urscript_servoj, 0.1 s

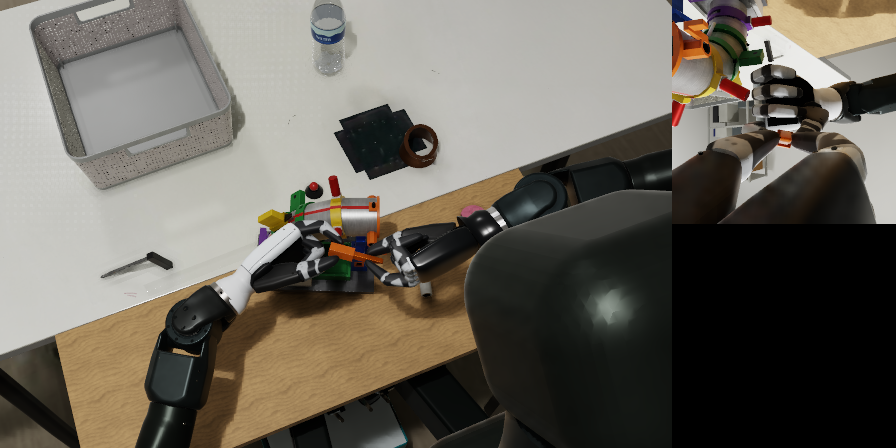R joints -78 -58 86 -27 -105 1 -19, 366 -13 244, 48 75 -46, -83 56 5, 7, tips -22 61 214, -15 87 208, -21 60 145, -42 70 137, -64 81 133. L joints -37 29 -29 5 -48 6 -36, 389 18 247, -41 -76 50, 80 -57 -20, 20, tips 24 97 184, 18 139 182, 26 99 132, 45 106 120, 66 117 112. Camera -4 184 1107, 44 -18 -88, -38 -93 0
servoj([-1.3689, -1.0079, 1.4925, -0.4747, -1.8266, 0.0196, -0.3243]) # right
rq_move(237) # right
set_thumb([-0.022, 0.061, 0.214]) # right
set_index([-0.015, 0.087, 0.208]) # right
set_middle([-0.021, 0.060, 0.145]) # right
set_ring([-0.042, 0.070, 0.137]) # right
set_little([-0.064, 0.081, 0.133]) # right
servoj([-0.6478, 0.5131, -0.5127, 0.0918, -0.8312, 0.0988, -0.6265]) # left
rq_move(205) # left
set_thumb([0.024, 0.097, 0.184]) # left
set_index([0.018, 0.139, 0.182]) # left
set_middle([0.026, 0.099, 0.132]) # left
set_ring([0.045, 0.106, 0.120]) # left
set_little([0.066, 0.117, 0.112]) # left

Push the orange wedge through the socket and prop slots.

servoj([-1.3689, -1.0075, 1.4923, -0.4757, -1.8260, 0.0197, -0.3248]) # right
rq_move(255) # right
set_thumb([-0.022, 0.061, 0.215]) # right
servoj([-0.6463, 0.5144, -0.5139, 0.0870, -0.8324, 0.0987, -0.6230]) # left
rq_move(255) # left
set_thumb([0.025, 0.100, 0.183]) # left
set_index([0.018, 0.136, 0.181]) # left
